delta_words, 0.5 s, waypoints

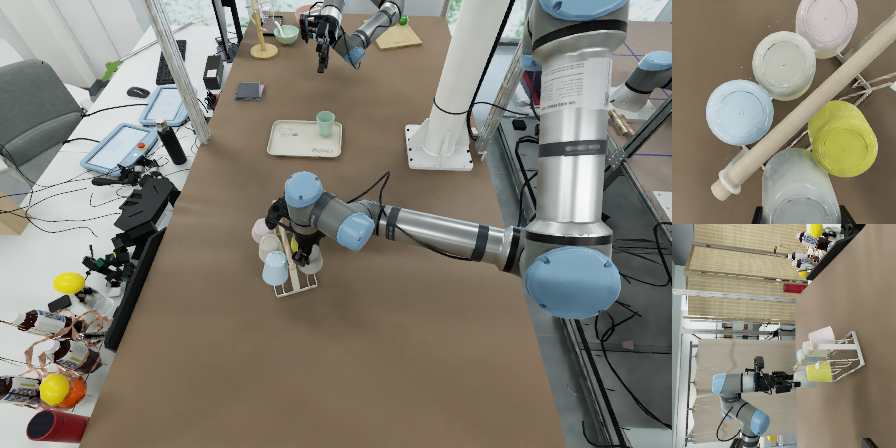R -51 633 1095, -17 25 -95, 3 97 25, 86. L -66 832 480, -1 100 9, 42 -8 90, 61. Camera 1013, 0 82 57, 100 -1 0

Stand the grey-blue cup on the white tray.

R left 2 up 58 near 16 tipnear 15 ccw 7 open 1 L right 3 up 71 near 13 tipaway 0 close 40
